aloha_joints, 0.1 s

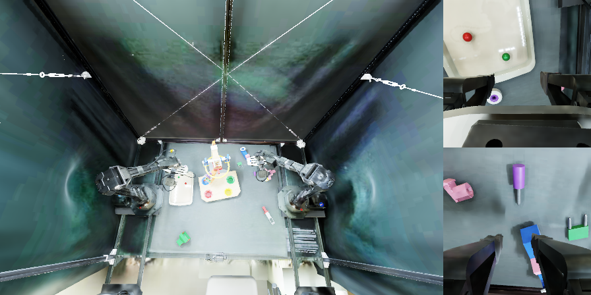R joints -43 1 33 -4 50 -137, 242 -232 68, 12 2 -99, -12 99 1, 29. L joints 35 -9 41 8 65 130, 164 291 81, 2 17 -98, 15 97 17, 56. Camera -218 19 1240, 44 -2 -90, 1 -100 2
[0.610, -0.159, 0.722, 0.132, 1.141, 2.265, 0.90, -0.753, 0.016, 0.574, -0.072, 0.877, -2.391, 0.47]

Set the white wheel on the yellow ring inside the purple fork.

[0.791, -0.049, 0.649, -0.020, 1.151, 2.432, 0.91, -0.762, 0.043, 0.589, -0.064, 0.867, -2.396, 0.48]
